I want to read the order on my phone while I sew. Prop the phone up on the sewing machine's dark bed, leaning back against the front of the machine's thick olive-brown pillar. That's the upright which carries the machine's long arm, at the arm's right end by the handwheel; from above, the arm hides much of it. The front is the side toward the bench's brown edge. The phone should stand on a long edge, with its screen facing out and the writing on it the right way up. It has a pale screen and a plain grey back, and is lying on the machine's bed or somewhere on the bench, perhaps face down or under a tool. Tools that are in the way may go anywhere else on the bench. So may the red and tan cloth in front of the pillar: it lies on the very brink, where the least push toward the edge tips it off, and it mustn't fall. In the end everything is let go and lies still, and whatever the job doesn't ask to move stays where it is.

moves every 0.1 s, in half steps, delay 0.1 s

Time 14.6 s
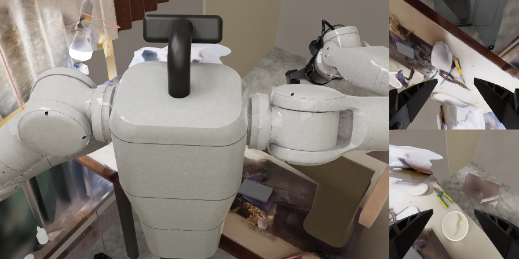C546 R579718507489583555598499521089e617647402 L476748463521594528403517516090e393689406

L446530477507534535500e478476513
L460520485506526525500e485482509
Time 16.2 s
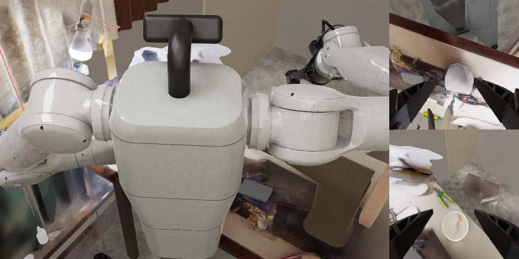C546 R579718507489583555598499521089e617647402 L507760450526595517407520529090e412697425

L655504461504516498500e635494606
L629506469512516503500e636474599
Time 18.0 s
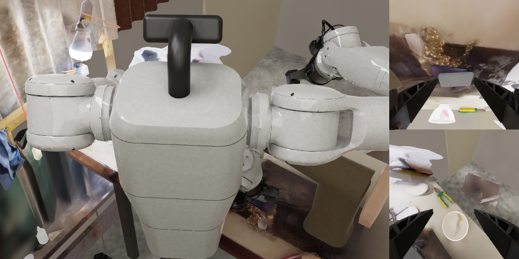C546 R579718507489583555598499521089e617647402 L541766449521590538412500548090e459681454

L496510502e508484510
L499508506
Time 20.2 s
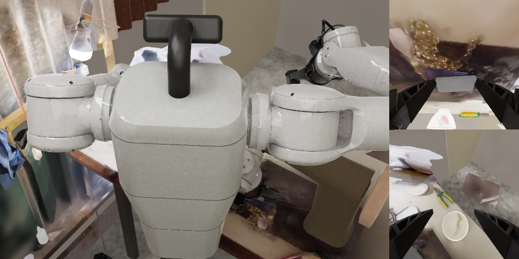C546 R579718507489583555598499521089e617647402 L542770451521590537413500549083e461679455

L500500500501500498486
L500500500500500500486
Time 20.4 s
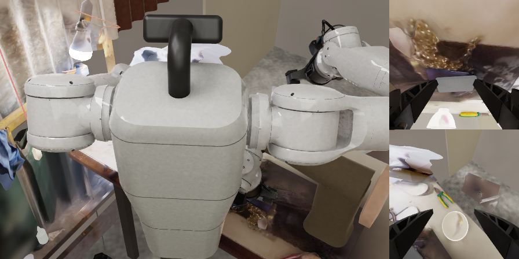C546 R579718507489583555598499521089e617647402 L542770451522590538413501549083e461679455

L500500500500500500486
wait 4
L501490491
L500482484497498501490
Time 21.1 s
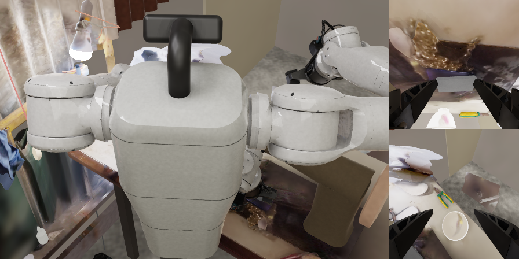C546 R579718507489583555598499521089e617647402 L541770451521590538413500549083e461679455

L503478480
L504474482498496499490
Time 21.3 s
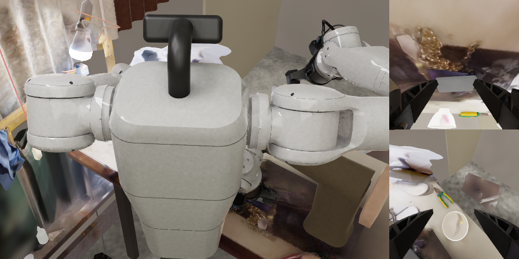C546 R579718507489583555598499521089e617647402 L541768449521591537412501548083e461679455

L502480485
L503482483491492499490
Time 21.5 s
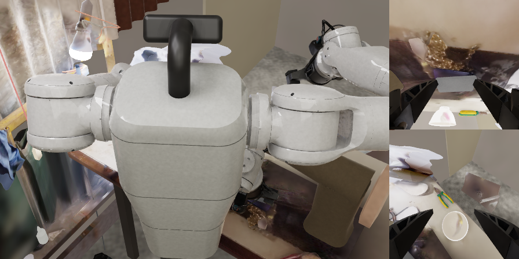C546 R579718507489583555598499521089e617647402 L541766447521591536412501547083e461679455

L504482479486484501490e510492504
L505484480484482500490e512490503
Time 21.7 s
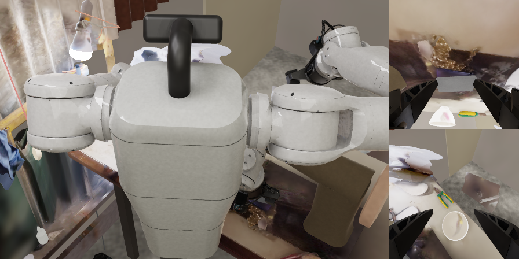C546 R579718507489583555598499521089e617647402 L541765444518593532409503541083e462678455

L510482480487486502490
L508482479489488503490
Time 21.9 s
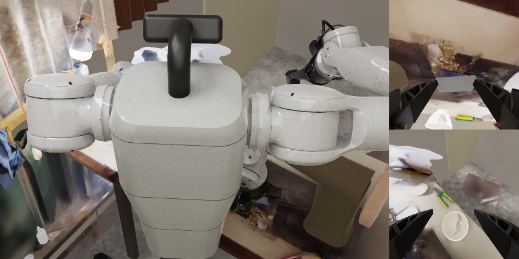C546 R579718507489583555598499521089e617647402 L542763443516595529407505536083e463678455

L508484475487488502490
L507484474486488503490
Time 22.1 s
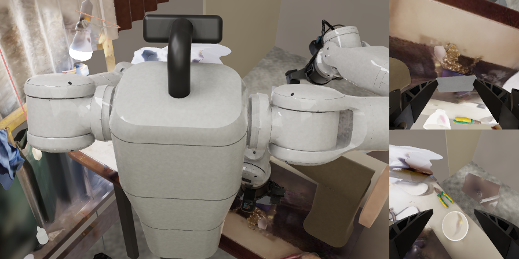C546 R579718507489583555598499521089e617647402 L542762440514596525405505532083e464678455

L506488483492492502490e517482506
L506488483492496502490e520476510
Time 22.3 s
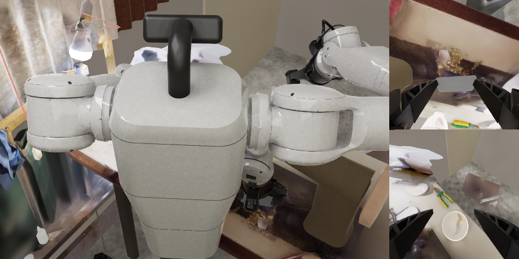C546 R579718507489583555598499521089e617647402 L543761437512597521404506528083e465677455

L505486484492496505490
L508482479491494504490
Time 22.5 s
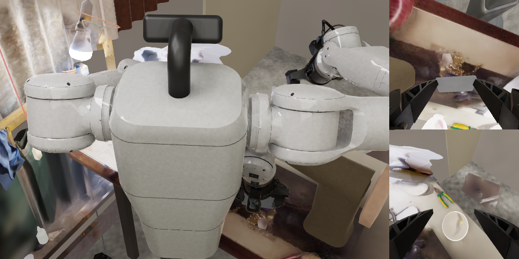C546 R579718507489583555598499521089e617647402 L543759435510598518404505527083e467676455

L508482475489496503490
L507484474489496503490e517480506
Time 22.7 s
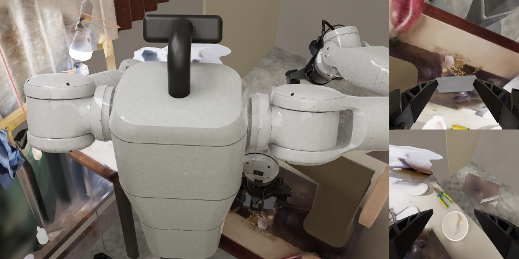C546 R579718507489583555598499521089e617647402 L543758433509599515403505525083e468675455

L505486477491496504490e519474507
L507482485492498502490
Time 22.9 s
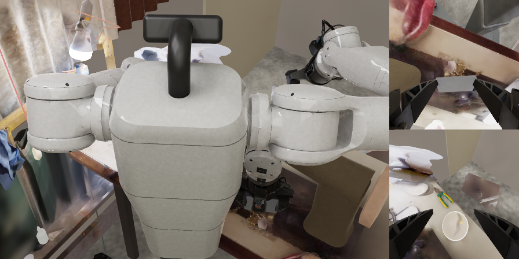C546 R579718507489583555598499521089e617647402 L544756430507599511403504523083e469674456

L506480483490498501490
L507478481488498500490
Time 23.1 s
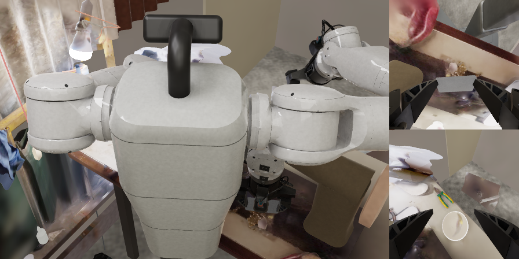C546 R579718507489583555598499521089e617647402 L544755428506600507403505522083e470673456

L504480479488498500490e508476510
L504480479487498502490e510472511
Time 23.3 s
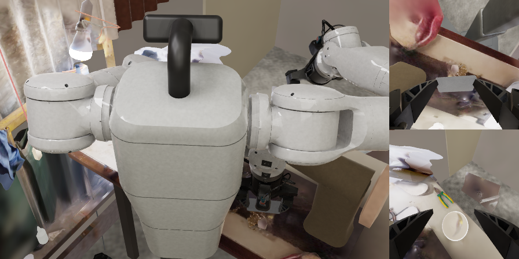C546 R579718507489583555598499521089e617647402 L545753425506600501402506520083e470671456

L507478485492500502490
L506486490
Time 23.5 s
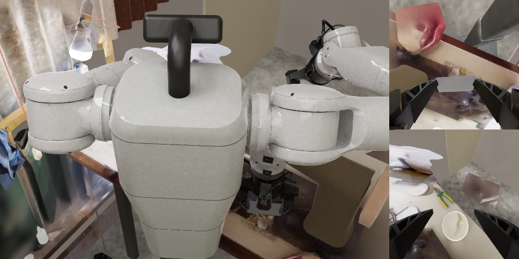C546 R579718507489583555598499521089e617647402 L545751423505600498402506520083e471670457

L505484489492500498490
L502478485488500497490e494480513
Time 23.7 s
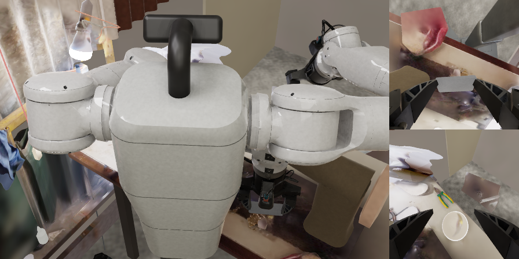C546 R579718507489583555598499521089e617647402 L545750422506600496402506520083e471669457

L504472486486498496490e493474515
L502472492490498496490
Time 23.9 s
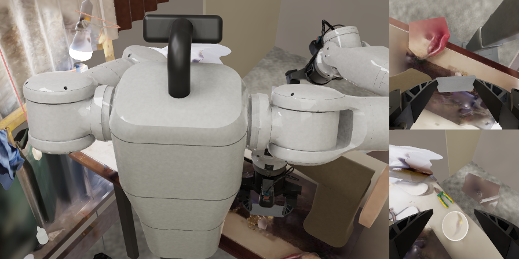C546 R579718507489583555598499521089e617647402 L546747420507599491402509519083e470667459

L505474489488498497490
L505478489489498498490
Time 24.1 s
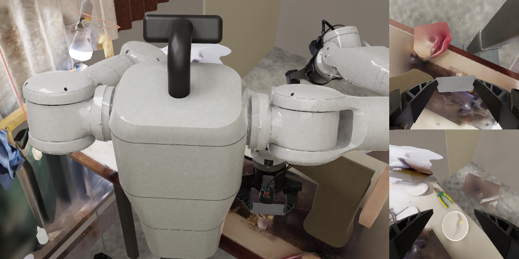C546 R579718507489583555598499521089e617647402 L546744419508599487402510518083e469667459

L502478492490496496490e491484511
L501474491488496497490e487480513
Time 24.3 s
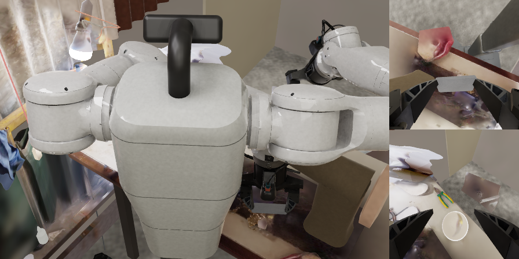C546 R579718507489583555598499521089e617647402 L546742417509598482402512516083e469666460

L500470500488498497490
L503468499487498494490
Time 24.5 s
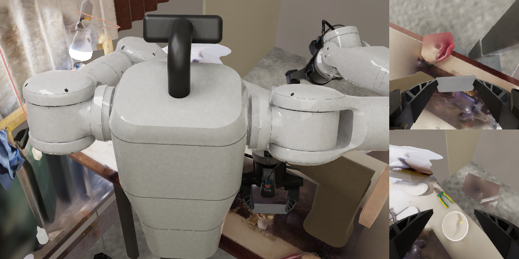C546 R579718507489583555598499521089e617647402 L546740417510597478402514515083e467664461

L502470497489496495490
L502478497492496498490e492484509
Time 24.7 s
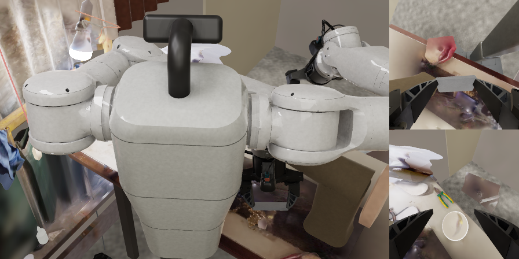C546 R579718507489583555598499521089e617647402 L546737417512596474402516513083e465664462

L501476498490498496490e491480511
L500472504490498496490
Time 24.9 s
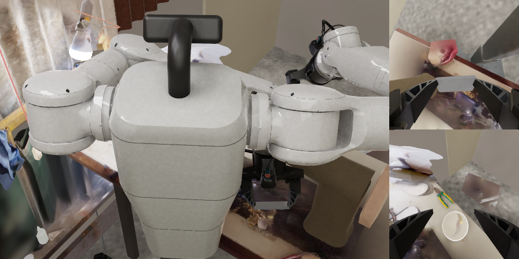C546 R579718507489583555598499521089e617647402 L546735416513595471402517512083e464663463

L499470506489496495490
L500468504487496494490
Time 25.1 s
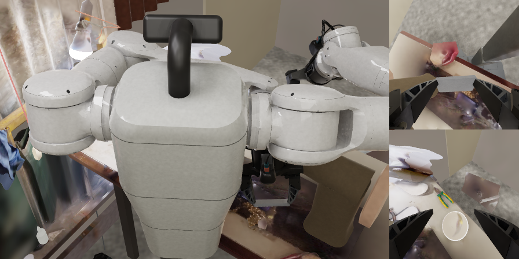C546 R579718507489583555598499521089e617647402 L546732416515593467402519510083e462662464

L498470503487496494490
L499474502490498496490e485484509
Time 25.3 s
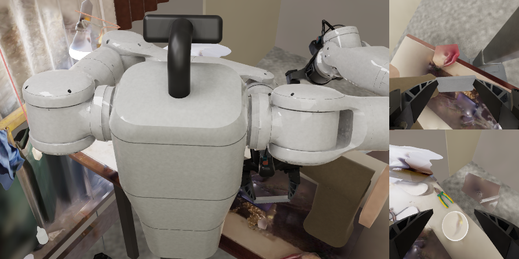C546 R579718507489583555598499521089e617647402 L546729416517591463403521508083e460662464

R490480496509488501500 L496450510482494491490e462484512
R479460492518474502500 L493426524474492484490
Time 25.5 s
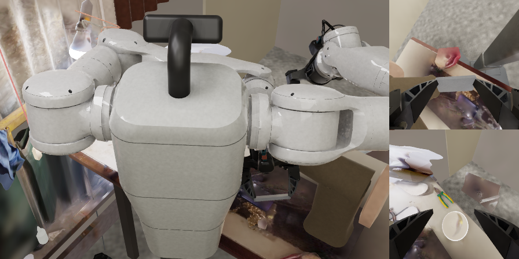C546 R578716507486581557597499525089e617646400 L545724416519589458403524506083e456661465

R480452488521470501500 L493416542473486479490
R480450488521472501500 L490416548471484478490
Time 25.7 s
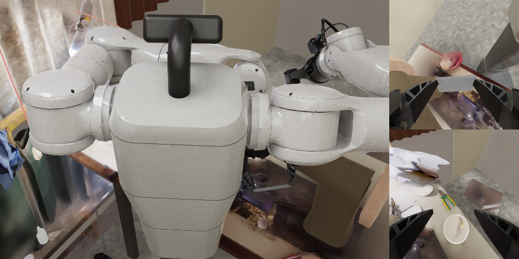C546 R576711506479576561593497536089e618644397 L545716420527582450405531499083e449661466

R481450489521472501500 L491422558473482479490
R480448490521470501500 L490426566476480478490
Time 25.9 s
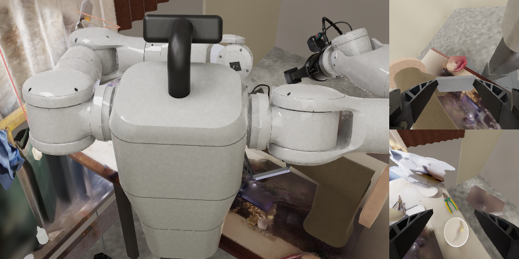C546 R573706505472571564589495545089e618641393 L544707425536574444408537490083e441662466

R488464493516480500500 L494450552483486485490
R493478496510490499500 L496472537491490492490
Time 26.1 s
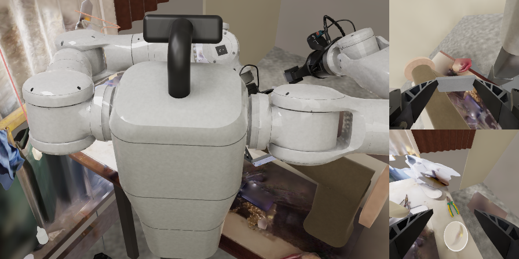C546 R572702505466567566585491552089e618640390 L543702431544568441411542482083e436663466

R494486494505492499500 L498480522493494493490e479492499
R493486496506490501500 L497480524493492493490e479492499
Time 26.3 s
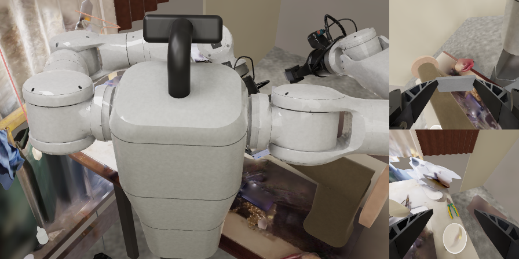C546 R571701504465566566583490554089e618639389 L543699432547565440412544480083e433662465

R495484497506492501500 L497482528494492494490
R497484498507492500500 L498480527494492494490
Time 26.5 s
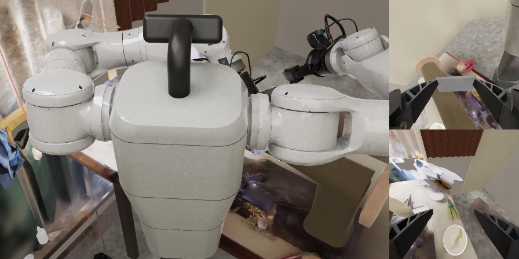C546 R570700503462564566582490557089e618639388 L542698435549563440414545476083e431662465

R494484499507492500500 L500480523494494494490
R495484497506492501500 L499480525493494493490
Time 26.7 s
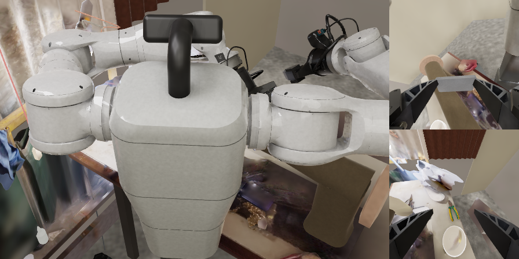C546 R569698503460563567580488559089e618638387 L542696437552561440415546474083e430662465

R495482497506492501500 L498482527493492493490
R497484498507492500500 L498484527494492494490
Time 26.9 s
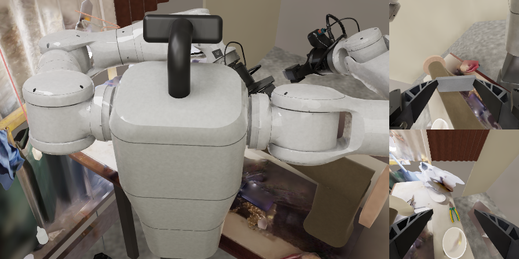C546 R569697503457561567578488561089e618638387 L542694440555558440417547470083e428662464

R494484499507492500500 L499482525495492492490
R495484497505492499500 L498480527495492492490
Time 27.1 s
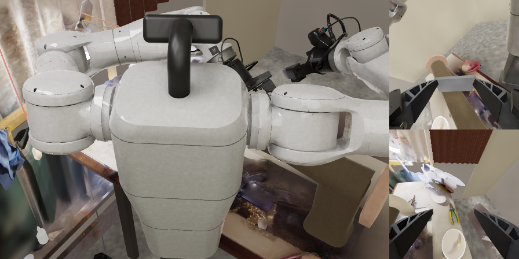C546 R568695503455559567576486563089e618637386 L542693442557556440419548467083e427663464

R494482499507492500500 L498480527493494493490
R494482499507492500500 L498482527493494493490
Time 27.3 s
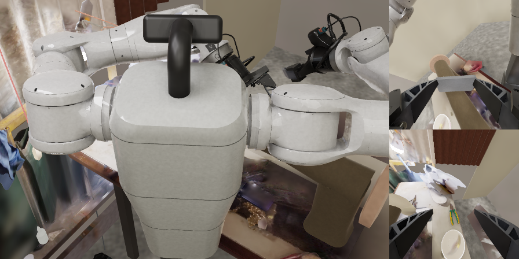C546 R567694502454558567574484565089e618637386 L541691445560553440421550464083e426663463

R497490498503494499500 L498490518498496496490
R497488498504494500500 L498490518498494496490
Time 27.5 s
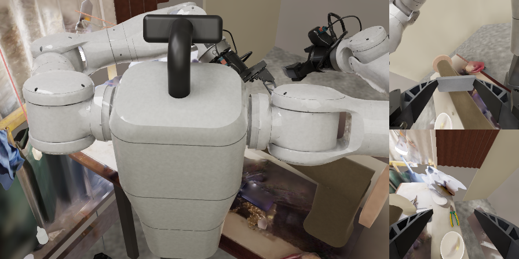C546 R566693502452557566573484567089e618637385 L541690447562552441422550462083e425663463

R496486500506492501500 L498484522494494494490
R497486498506492501500 L497482528493492493490
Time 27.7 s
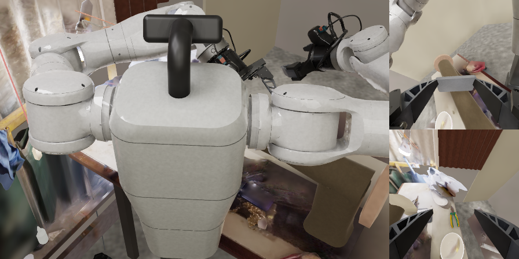C546 R566691502449556566571483569089e618637385 L541688448564549441424551460083e424663463

R498484499507494500500 L497484528494492494490
R497484498507492500500 L498484527495492492490
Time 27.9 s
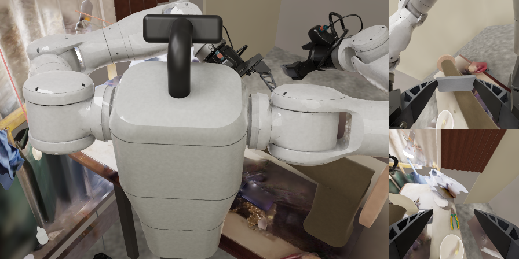C546 R565690502448554566569481570089e618636385 L541687451566547442426551457083e423664462

R495484497507492500500e500508496 L499482528495492492490
R497484498505492499500 L497482528494492494490
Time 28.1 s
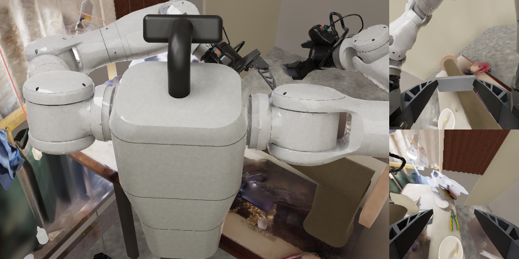C546 R565688501446552566567479572089e618637384 L540686454569544443428552454083e422664462

R497492498 L498488518496496495490
R497490501504496500500 L498490518497496493490
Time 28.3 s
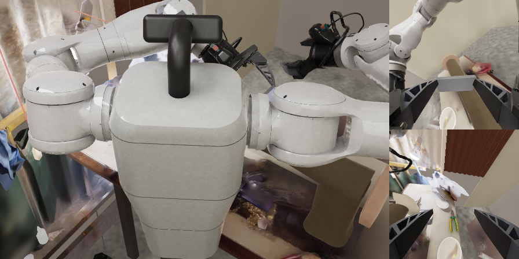C546 R564687501444552565565478573089e618637384 L540685456571542443430553452083e421664462

R494488499506492501500 L498486522497494493490
R495486497506492501500 L498484529494492494490
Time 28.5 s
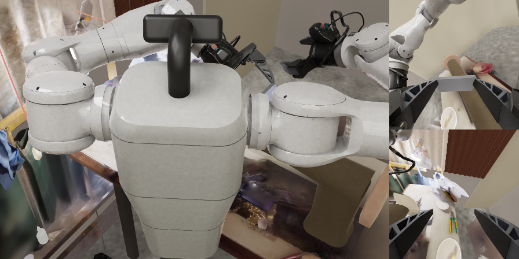C546 R563686501442550564563477574089e618637384 L540684458572540444432553450083e421664461

R498486499507492500500 L498482529494492494490
R497486498505492499500 L498484529495492492490
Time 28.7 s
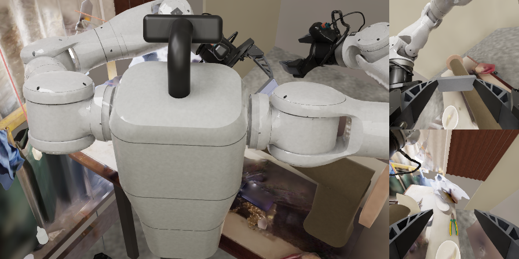C546 R562685500440548564561475576089e618637384 L540682461574538445434553447083e420665461

R497486498504492500500 L497482528495492492490
R494482499506492501500 L497484528494492494490
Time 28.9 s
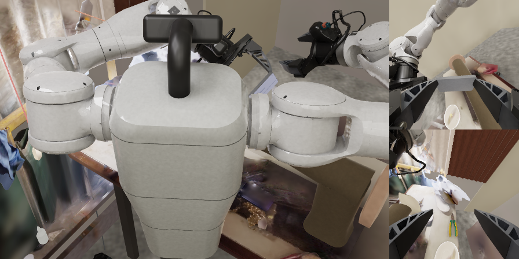C546 R562684500438547563558474577089e618637383 L540681463577535446437554445083e420665461

R498488499504496500500 L497488520496494495490
R498488499505494499500 L497490520497494493490
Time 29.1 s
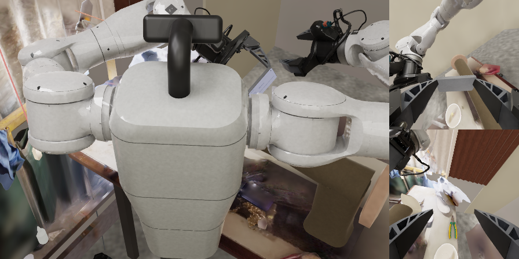C546 R561682500437546562557473578089e618637383 L539680465578533448439554442083e419665460

R497486498507492500500 L497486524495494492490
R496484500507492500500 L497484528495492492490
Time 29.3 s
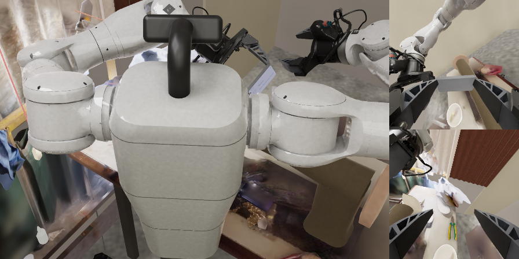C546 R561681499435545561555471579089e618637383 L539679467580531449441555440083e419665460

R494484499506492501500 L497484528495492492490
R494484499506492501500 L497484528495492492490
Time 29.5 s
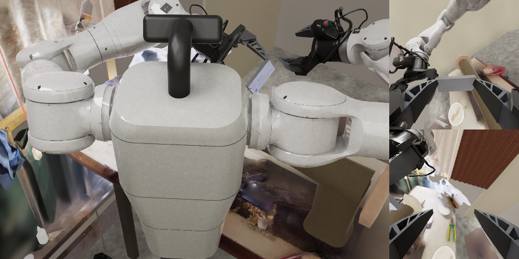C546 R560680499433543560552470580089e618637383 L539677470582528450444555438083e418666460

R494484499507492500500 L497484531495492492490
R494484499507492500500 L496484530495492492490
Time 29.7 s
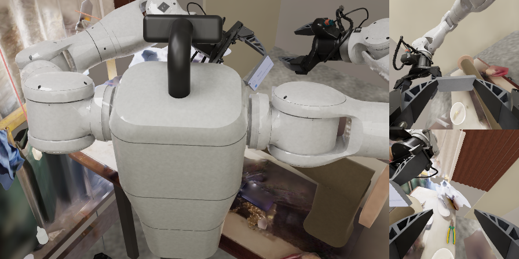C546 R560678499431542559550468580089e618637384 L538676473584525452447555436083e418666459

R496488500504494500500 L497490520496496495490
R497490501504494500500 L498490518496496495490
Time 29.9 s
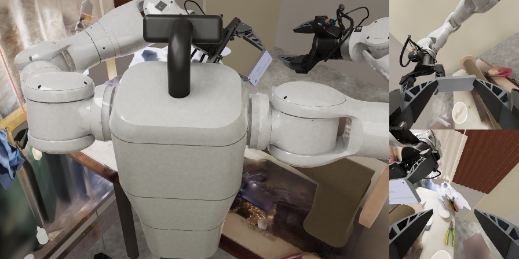C546 R559677498430541558548467581089e618637384 L538675475585523454449555434083e418666459

R496486500505492499500 L498486522496494495490
R494484499507492500500 L497482528495492492490
